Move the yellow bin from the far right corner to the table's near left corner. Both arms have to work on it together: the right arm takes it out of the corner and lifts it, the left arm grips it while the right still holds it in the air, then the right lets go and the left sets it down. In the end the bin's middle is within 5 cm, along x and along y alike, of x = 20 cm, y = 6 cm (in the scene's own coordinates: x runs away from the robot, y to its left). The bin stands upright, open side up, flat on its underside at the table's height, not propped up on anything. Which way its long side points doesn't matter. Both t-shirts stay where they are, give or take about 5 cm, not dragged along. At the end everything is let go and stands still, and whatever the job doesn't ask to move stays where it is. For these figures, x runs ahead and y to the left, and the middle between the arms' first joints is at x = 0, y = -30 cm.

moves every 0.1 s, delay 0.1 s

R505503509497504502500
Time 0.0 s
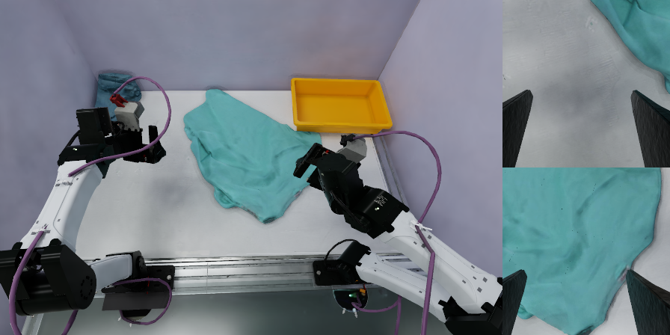C560 R545657348496544590590540484084 L430667365531565570595484473083

R511506518495508504500
R519511533490515507495
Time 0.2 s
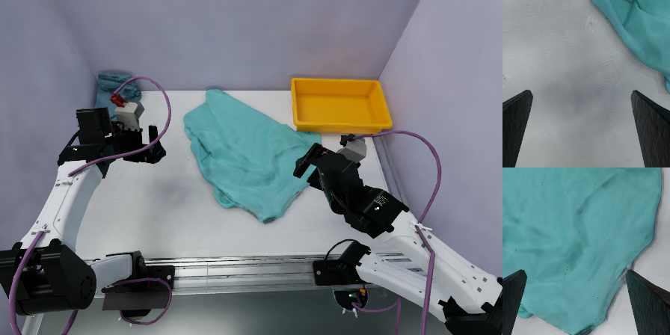C560 R546658348497545589590540483084 L430667365531565570595484473083

R522511544488520510495
R522509552487522514494
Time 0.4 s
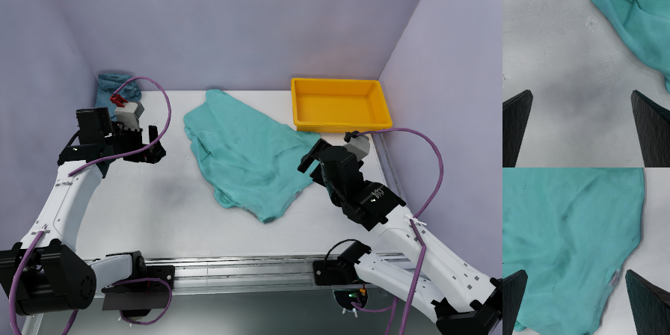C560 R551661353506551586587539471081 L430667365531565570595484473083

R522507556488524516500
R523507556488525517500
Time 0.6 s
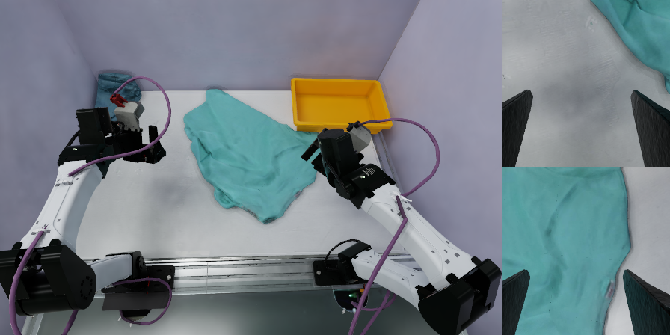C560 R555666361515560579581538455078 L430667365531565570595484473083

R523506557488526517500
R525510557487526517495
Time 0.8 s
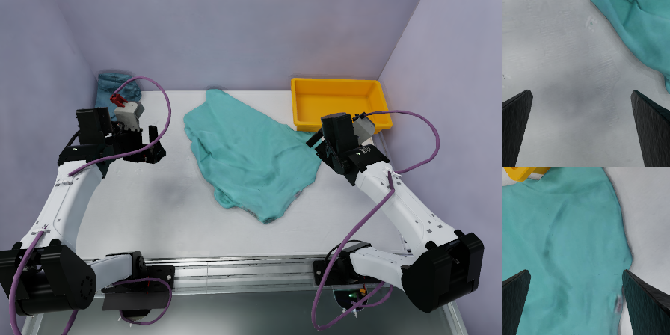C560 R560668370522567571571539442077 L430667365531565570595484473083

R527514555486527516495
R528517552485528516494
